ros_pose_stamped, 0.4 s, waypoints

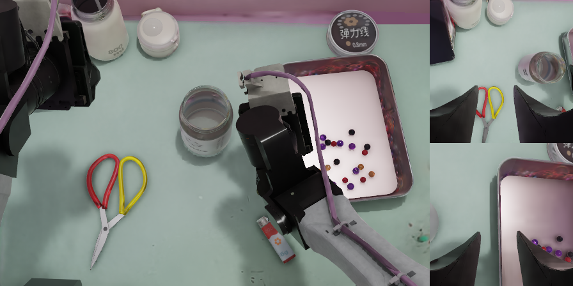R 313 -104 83, 83 -2 -55, 14 -96 25, 41. L 305 177 266, 71 -20 -67, -8 -98 20, 41. Camera -1 -12 954, 30 1 -95, 4 -100 0
right_pose: {position: {x: 0.3131, y: -0.1041, z: 0.0827}, orientation: {x: 0.873, y: 0.122, z: 0.466, w: 0.079}}
right_gripper: {position: 0.0413}
left_pose: {position: {x: 0.3046, y: 0.1767, z: 0.2658}, orientation: {x: 0.914, y: 0.005, z: 0.390, w: 0.109}}
left_gripper: {position: 0.0407}

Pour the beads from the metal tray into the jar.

right_pose: {position: {x: 0.3077, y: -0.1135, z: 0.0497}, orientation: {x: 0.878, y: 0.133, z: 0.454, w: 0.076}}
right_gripper: {position: 0.0422}
left_pose: {position: {x: 0.3050, y: 0.1763, z: 0.2653}, orientation: {x: 0.916, y: 0.005, z: 0.387, w: 0.108}}
left_gripper: {position: 0.0410}
